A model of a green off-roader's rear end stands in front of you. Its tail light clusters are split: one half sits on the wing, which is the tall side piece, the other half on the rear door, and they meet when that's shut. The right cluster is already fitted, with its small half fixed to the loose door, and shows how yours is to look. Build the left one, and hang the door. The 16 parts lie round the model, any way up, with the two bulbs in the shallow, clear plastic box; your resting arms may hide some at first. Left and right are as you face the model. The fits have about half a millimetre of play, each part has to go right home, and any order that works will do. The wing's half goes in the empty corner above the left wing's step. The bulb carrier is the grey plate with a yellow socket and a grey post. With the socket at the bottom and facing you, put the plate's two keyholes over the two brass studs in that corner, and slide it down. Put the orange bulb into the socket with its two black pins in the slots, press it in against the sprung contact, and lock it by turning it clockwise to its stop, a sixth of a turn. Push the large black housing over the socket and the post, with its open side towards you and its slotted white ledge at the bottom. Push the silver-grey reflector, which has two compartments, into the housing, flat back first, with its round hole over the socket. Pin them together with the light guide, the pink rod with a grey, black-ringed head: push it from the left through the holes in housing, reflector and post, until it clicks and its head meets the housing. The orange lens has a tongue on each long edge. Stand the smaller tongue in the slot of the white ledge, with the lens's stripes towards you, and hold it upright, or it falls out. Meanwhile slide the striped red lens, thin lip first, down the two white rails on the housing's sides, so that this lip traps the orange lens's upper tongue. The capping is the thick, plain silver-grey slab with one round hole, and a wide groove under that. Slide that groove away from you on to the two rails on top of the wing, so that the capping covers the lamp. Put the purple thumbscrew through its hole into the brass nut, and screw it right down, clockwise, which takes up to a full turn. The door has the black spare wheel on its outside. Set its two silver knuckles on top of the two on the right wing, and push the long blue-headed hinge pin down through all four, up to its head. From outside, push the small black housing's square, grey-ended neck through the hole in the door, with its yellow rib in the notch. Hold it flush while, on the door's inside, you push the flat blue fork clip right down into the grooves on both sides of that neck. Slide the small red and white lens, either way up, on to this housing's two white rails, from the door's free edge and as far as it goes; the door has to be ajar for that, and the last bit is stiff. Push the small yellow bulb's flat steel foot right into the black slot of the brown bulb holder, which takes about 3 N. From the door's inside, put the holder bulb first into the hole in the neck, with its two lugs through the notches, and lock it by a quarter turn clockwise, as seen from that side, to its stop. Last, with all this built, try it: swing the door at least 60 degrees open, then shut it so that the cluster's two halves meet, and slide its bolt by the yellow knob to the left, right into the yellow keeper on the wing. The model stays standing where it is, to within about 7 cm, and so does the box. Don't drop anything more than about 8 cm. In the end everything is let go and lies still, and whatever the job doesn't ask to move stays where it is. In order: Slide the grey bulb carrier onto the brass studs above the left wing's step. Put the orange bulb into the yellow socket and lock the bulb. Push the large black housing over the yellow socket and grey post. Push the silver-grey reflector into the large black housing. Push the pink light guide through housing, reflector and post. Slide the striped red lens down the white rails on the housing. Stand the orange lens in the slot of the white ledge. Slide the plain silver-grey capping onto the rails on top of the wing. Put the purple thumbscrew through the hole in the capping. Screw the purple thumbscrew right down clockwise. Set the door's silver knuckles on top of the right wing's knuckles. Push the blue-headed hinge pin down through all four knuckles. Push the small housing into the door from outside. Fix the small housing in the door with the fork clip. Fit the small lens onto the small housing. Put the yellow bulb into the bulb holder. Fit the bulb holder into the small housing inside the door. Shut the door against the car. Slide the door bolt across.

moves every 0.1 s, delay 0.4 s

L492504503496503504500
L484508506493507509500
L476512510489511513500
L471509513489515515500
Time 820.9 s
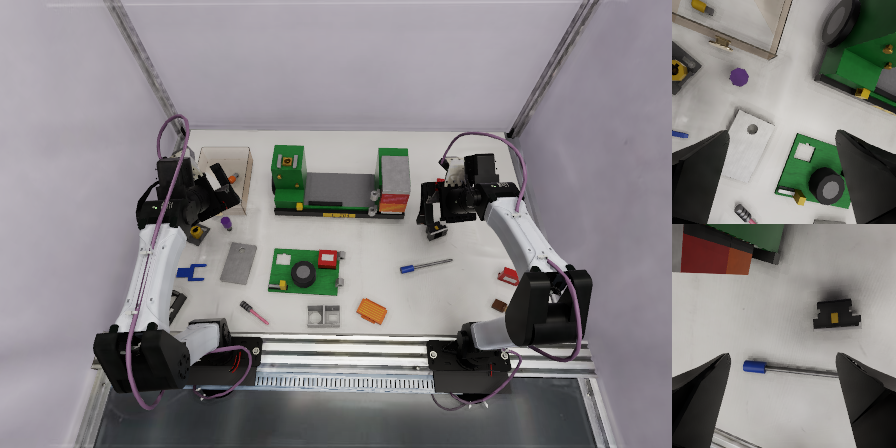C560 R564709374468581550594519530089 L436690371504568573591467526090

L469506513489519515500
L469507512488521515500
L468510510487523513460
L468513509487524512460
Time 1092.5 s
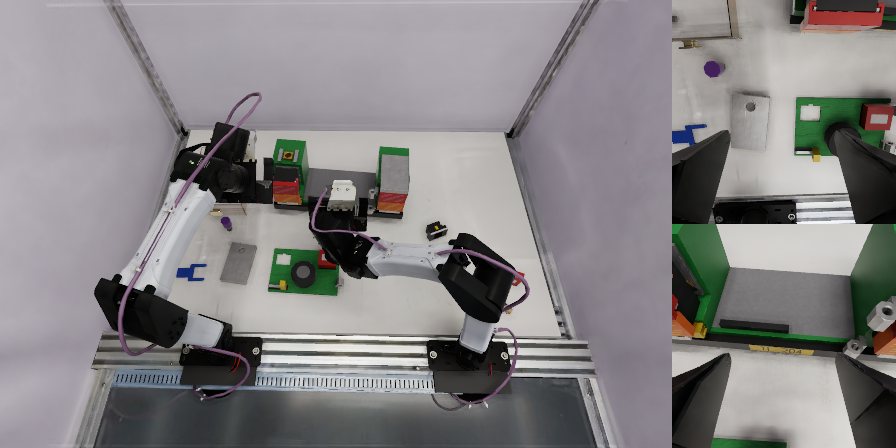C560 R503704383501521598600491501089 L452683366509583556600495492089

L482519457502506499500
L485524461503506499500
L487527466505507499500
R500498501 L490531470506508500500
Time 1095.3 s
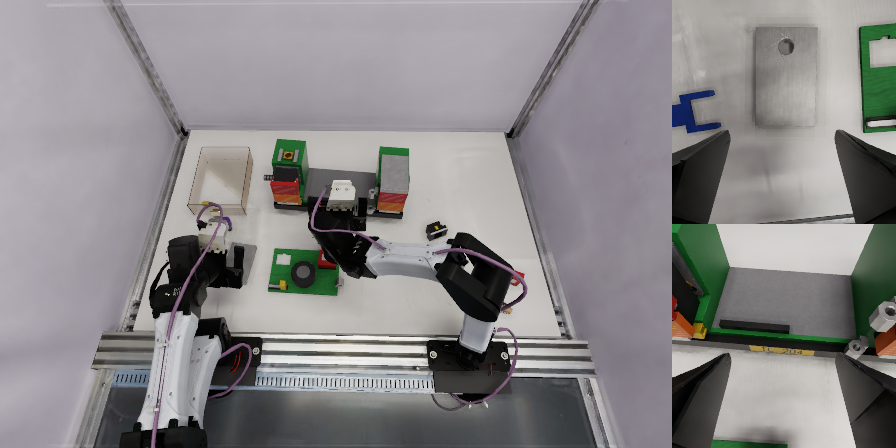C560 R502705383502521598600491500089 L434718339514570570598499482089

hold
hold
L502511505
L503522510
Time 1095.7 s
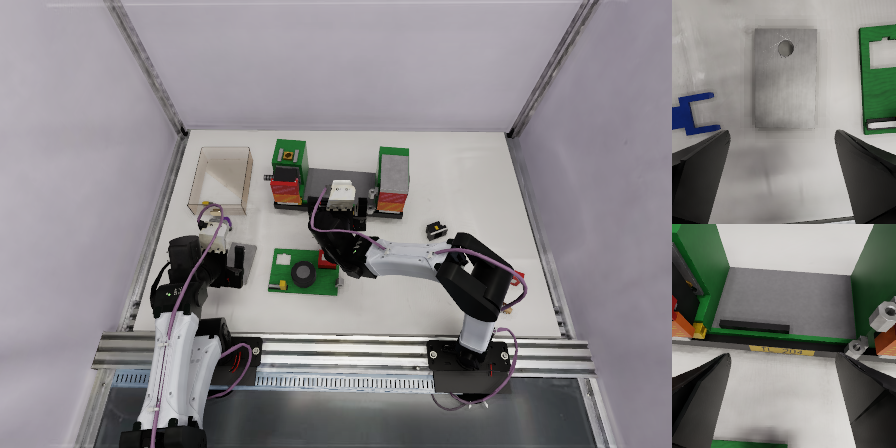C560 R502705383502521598600491500089 L435718340514570570598499481089

L503532514
L502530517500499499500
L499517517503497500500
L498509519505497500500
L499506518506497500500
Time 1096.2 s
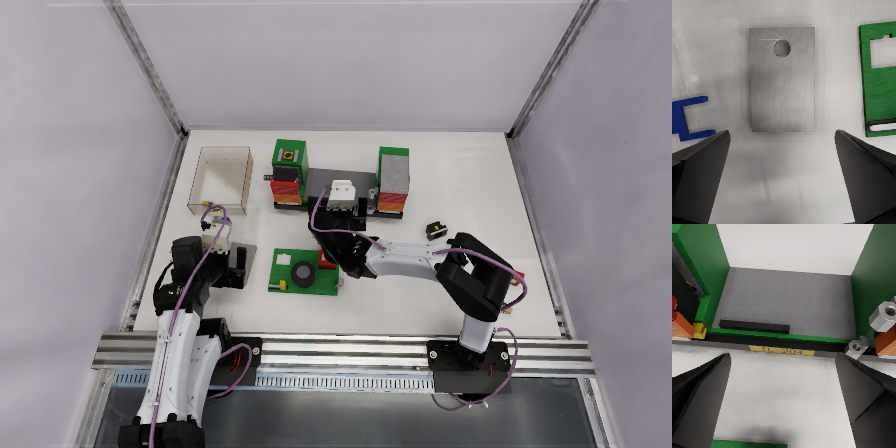C560 R502705383502521598600491500089 L435723340516571569598498479089

L498507516505497500500
L498507514504496500500
L498505512503496500500
L498504511503496500500
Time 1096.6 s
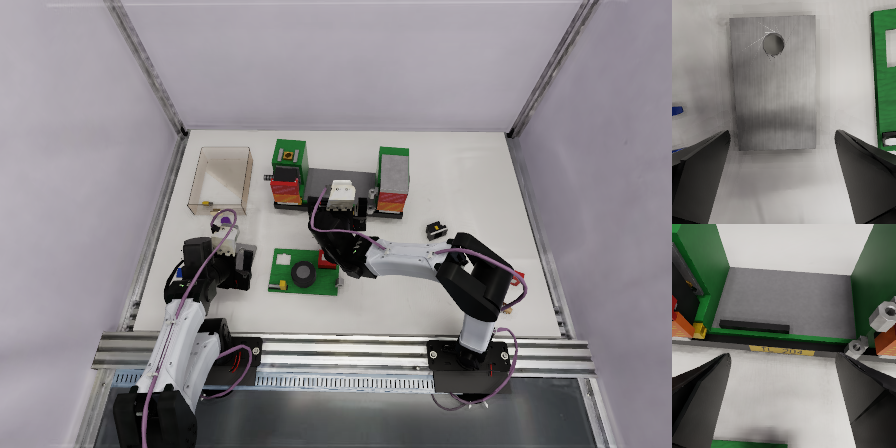C560 R502705383502521598600491500089 L436732343518573566597497477089

L498504510503496501500
L498504509503496501500
L498505508502497501500
L497502507502496500500
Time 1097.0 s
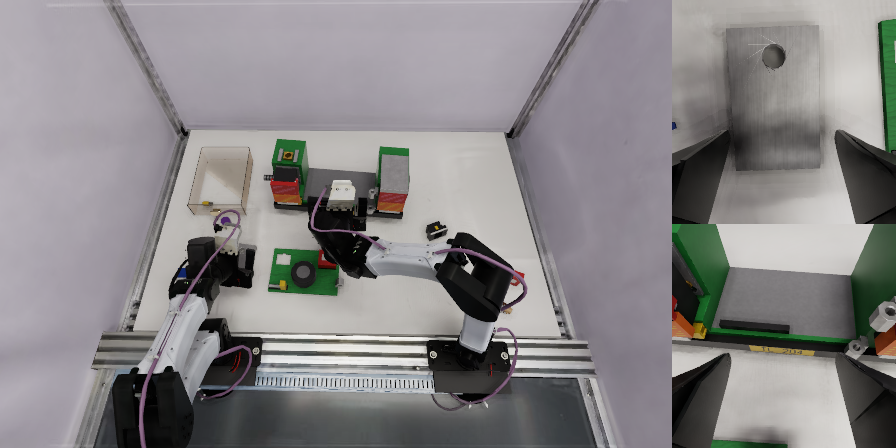C560 R502705383502521598600491500089 L437736346518573566597496477089

L496500506502496500500
L496498504502496500500
L496498503502496500500
L496499501501496500500
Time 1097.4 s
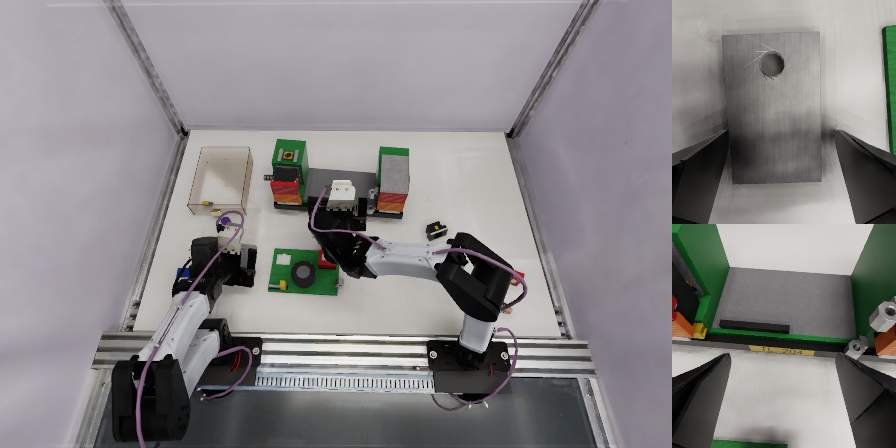C560 R502705383502521598600491500089 L437738347518572567597497477089

L497499501501496500500
L497499501500497500500
L498498501
L498498501
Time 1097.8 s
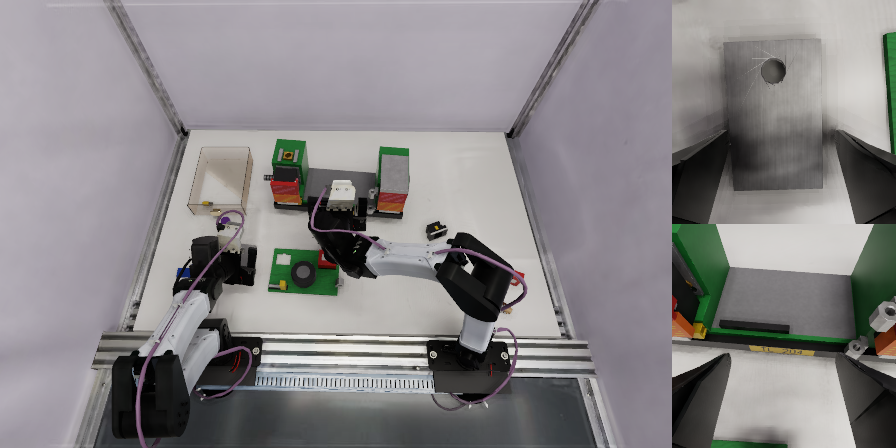C560 R502705383502521598600491500089 L437738348518571568597497477089

L499498501
L499498501
L500498501
L500498501
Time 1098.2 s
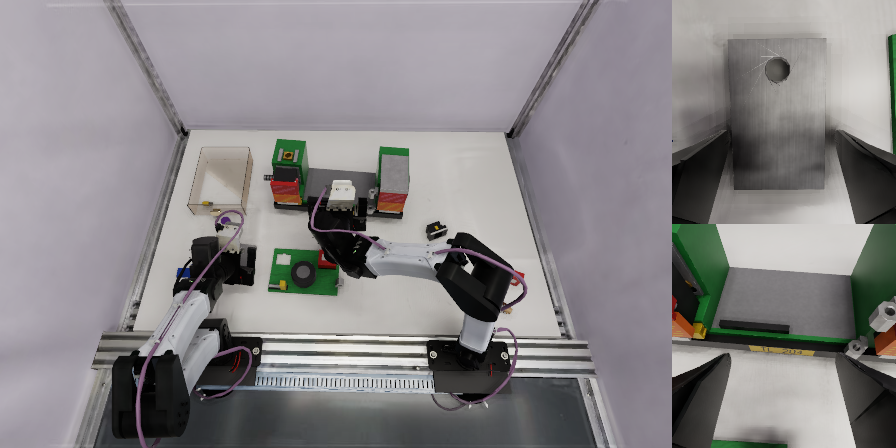C560 R502705383502521598600491500089 L437738348516571568598497479089

hold
L501498501
L501498501
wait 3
L500499500501500500460
L500499500501500500460
L500499500500500500460
L500499501500500500460
L500499501501500500460
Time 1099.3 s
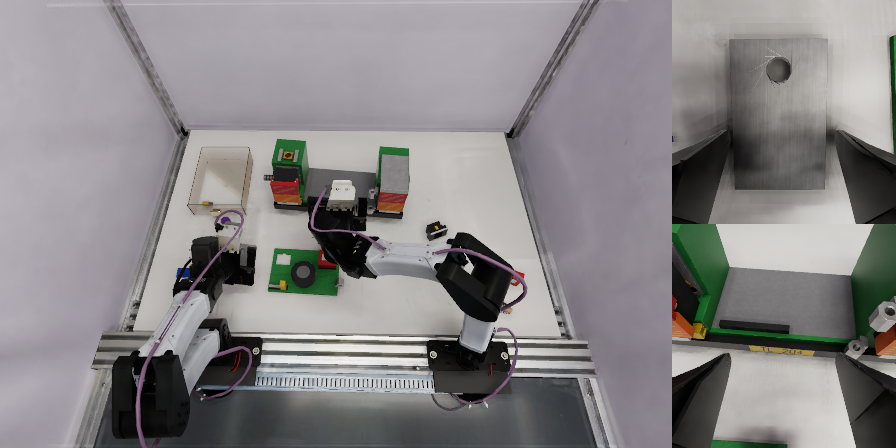C560 R502705383502521598600491500089 L437738348516571568598497480079

L500499501501500500460
hold
hold
hold
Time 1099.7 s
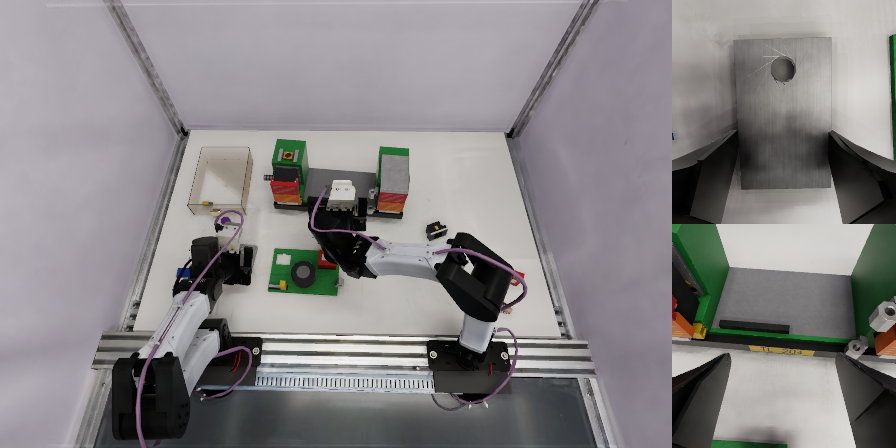C560 R502705383502521598600491500089 L437738348516571568598497480072

hold
R512495493499499500500 L500494502
R523491487497499500500 L501489503
R536488481496499500500 L502478506
R545485477495498500500 L503468510
R537488480495498501500 L502469510
R537497482492496500500 L505467509499499500490
R537505484489495498500 L506467507497499500490
R534512485488495497500 L506471506496499500490
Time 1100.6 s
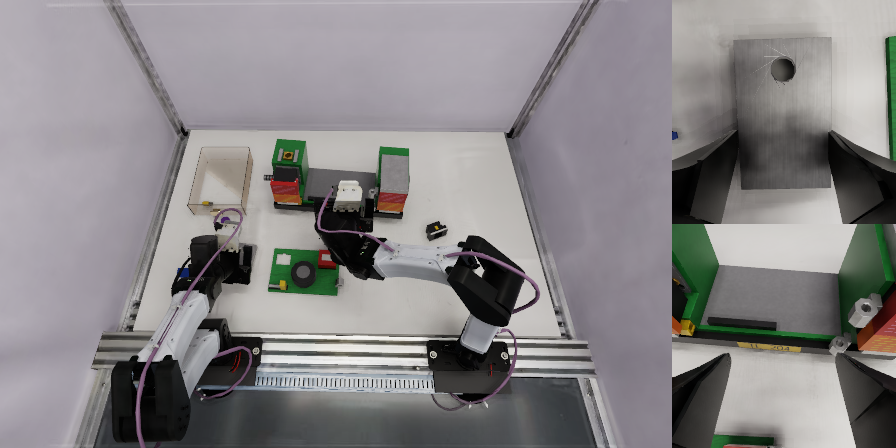C560 R509702381503521598600490499089 L437735349516571568598497480072

R530510492488495498500 L507468509496498500490
R522509500488494499500 L507469508496497500490
R518512502487494498500 L507473506495497500490
R510512499489494498500 L509468509496497500490
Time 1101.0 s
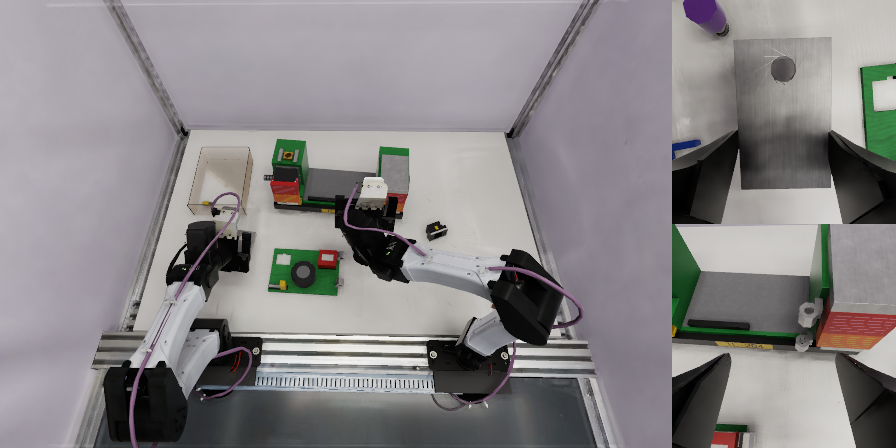C560 R522696378504525597600492498089 L438721354517569570598498479072

R501507494493494499500 L510467510496497500490
R494500493496494501500 L512464511496497500490
R494497494498495502500 L508475507497497500490
R495496494498495502500 L510476508497496500490
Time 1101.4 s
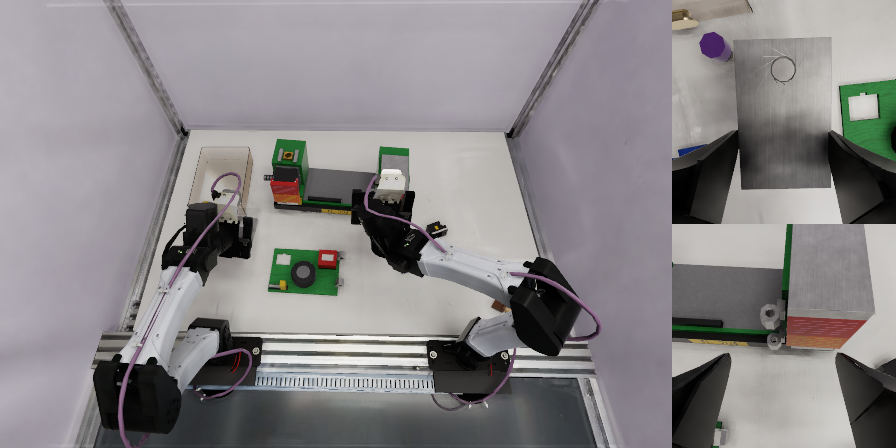C560 R530699380505533594600490498089 L441711357517570570598498479072

R495496495498495502500 L512477508496496501490
R496496495499496502500 L514476510496497501490
R497496497 L520473515498496500490
R498498498 L522475516499495500490
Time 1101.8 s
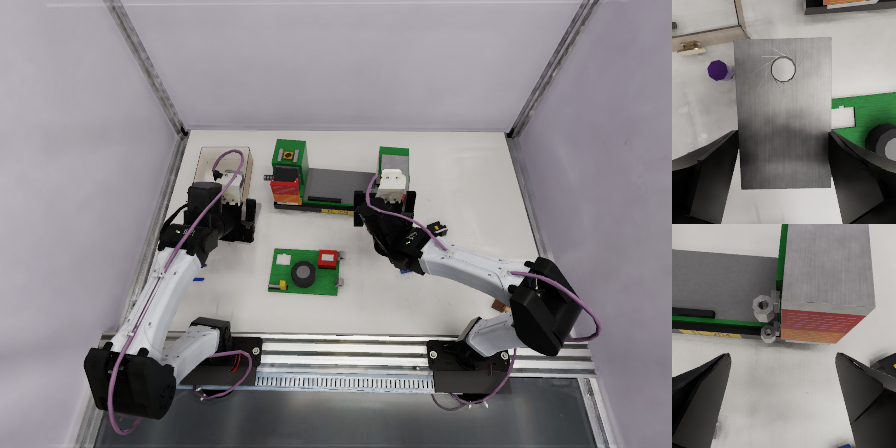C560 R530700380503535593599490501089 L445700361516570569598497480072

L518484512498495501490
L523490515499495501490
L525496517499494501490
L528497519500494501490
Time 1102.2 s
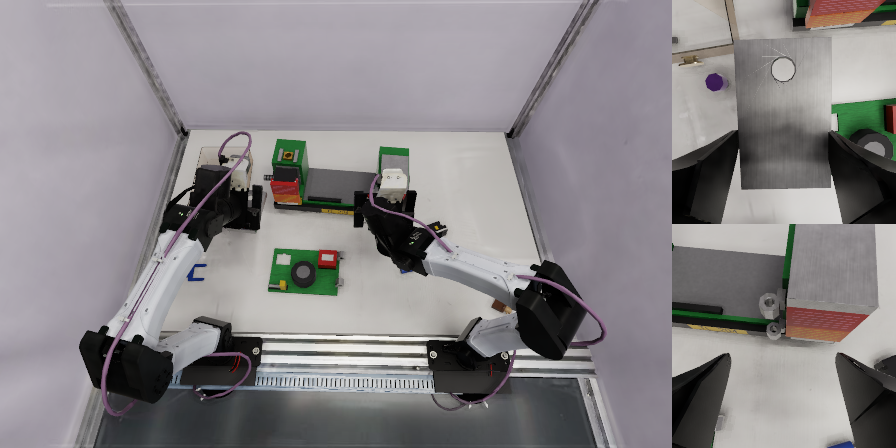C560 R529699378499536593600492504089 L452691365516571568598497480072

L526500521501495500490
L519501521502494500490
L516501523503494500490
L518500526505495500490
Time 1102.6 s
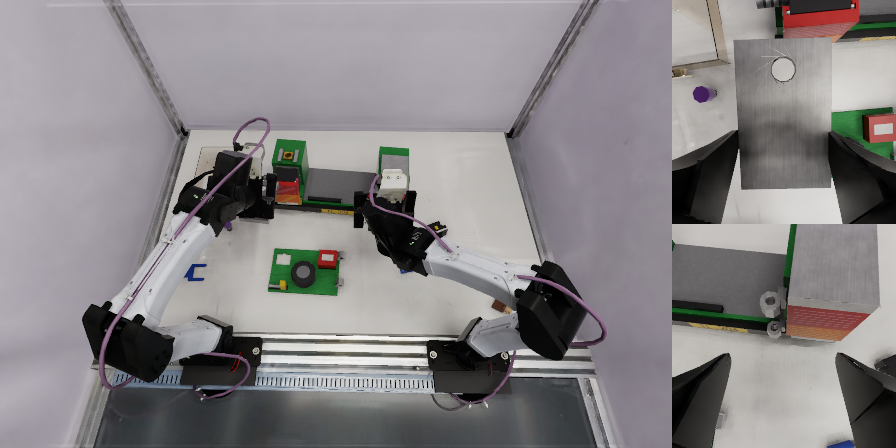C560 R529699378499537593600492504089 L461689370516573567598497480072

L514500526505496500490
L508500524505496499490
L502499523505496499490
L501499523505496499490
